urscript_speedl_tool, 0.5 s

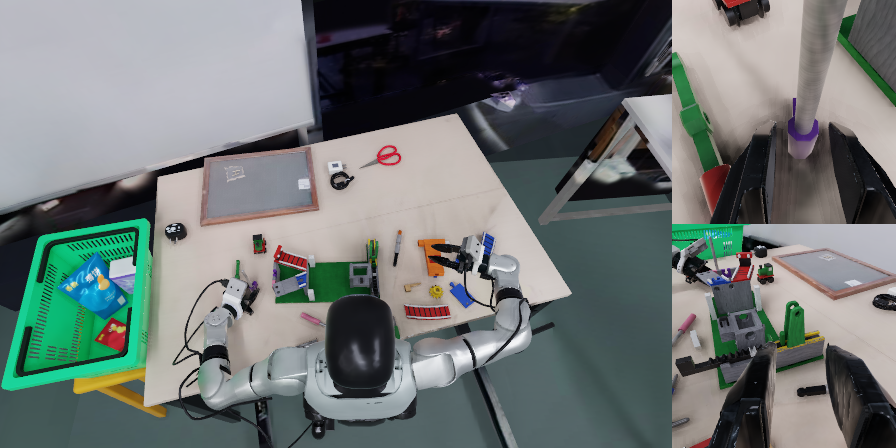R 232 920 455, -92 17 35, 36 0 93, 30. L -270 1078 424, 37 51 78, 91 -1 -42, 29. Camera 1095, -2 86 51, 100 2 0

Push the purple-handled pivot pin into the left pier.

speedl(in_tool([0.000, 0.000, 0.000, 0.00, 0.00, 0.00]), a=5) # right
rq_move(160) # right
speedl(in_tool([-0.001, 0.000, 0.001, -0.01, 0.00, 0.01]), a=5) # left
rq_move(255) # left
